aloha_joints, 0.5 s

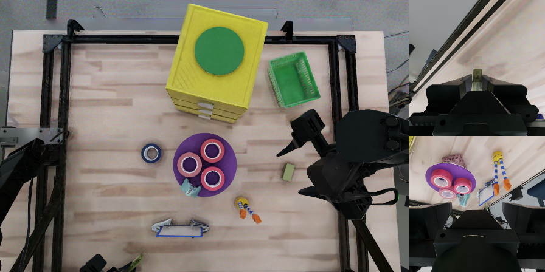R joints -4 68 74 -64 -19 -28, -34 -177 265, -29 53 -80, -87 -49 -1, 78. L joints -60 129 97 -64 -21 -103, -322 204 37, 26 -28 -92, 73 68 -1, 13. Camera 1 3 699, 8 -2 -100, 0 -100 2
[-1.046, 2.243, 1.697, -1.116, -0.363, -1.802, 0.16, -0.065, 1.195, 1.298, -1.123, -0.323, -0.490, 0.99]

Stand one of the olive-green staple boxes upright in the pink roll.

[-1.045, 2.228, 1.731, -1.168, -0.363, -1.802, 0.00, -0.065, 1.195, 1.298, -1.123, -0.323, -0.490, 1.00]
